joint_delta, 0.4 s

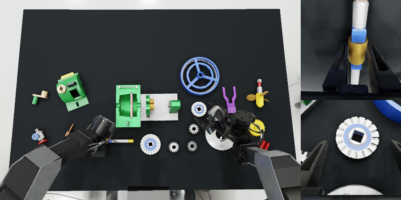R joints 6 94 -35 -39 26 -28, 388 -217 31, 57 53 -63, 68 -73 0, 81. L joints -33 96 -59 29 13 -119, 268 199 12, 0 0 -100, 100 0 0, 22. Camera 325 3 853, 14 0 -99, 0 -100 0

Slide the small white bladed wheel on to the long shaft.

R513526486490484507501 L500500500500500500478
